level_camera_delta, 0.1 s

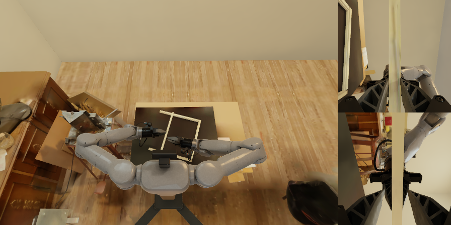R -12 1141 421, -97 -1 25, 1 -100 1, 32. L -36 1140 463, 100 -1 -2, -1 -100 2, 16. Camera 1392, -1 88 48, 100 1 0

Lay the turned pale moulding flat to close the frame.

R520459493499500500501 L500500500500500500484
